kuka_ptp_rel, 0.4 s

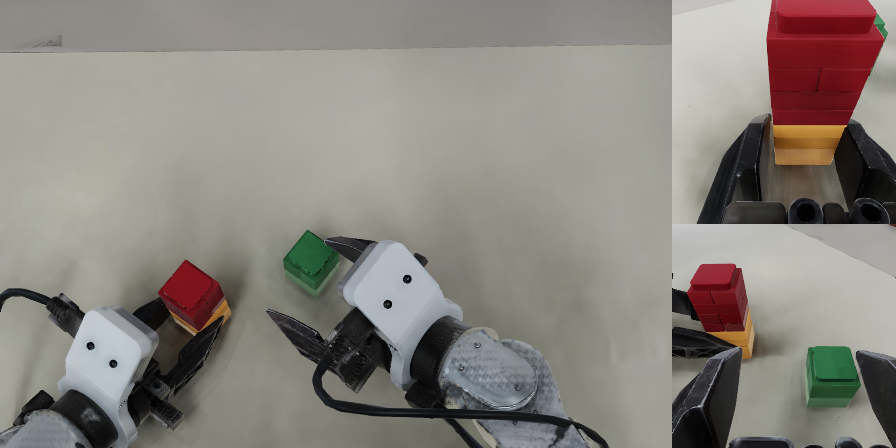R joints -18 -17 20 -20 9 36 31, 293 23 65, 51 78 -37, 84 -54 0, 63. L joints 9 24 -3 -19 -12 16 -25, 278 111 22, 80 -52 -31, -54 -84 0, 32. Camera 84 -8 685, 38 2 -92, 6 -100 0

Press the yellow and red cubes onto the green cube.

R: PTP_REL {A1 -1.41, A2 -1.29, A3 -2.10, A4 3.02, A5 0.91, A6 -1.76, A7 2.29}
R: GRIP(64.2)
L: PTP_REL {A1 0.04, A2 -0.04, A3 0.03, A4 0.16, A5 0.08, A6 -0.39, A7 -0.14}
L: GRIP(15.3)
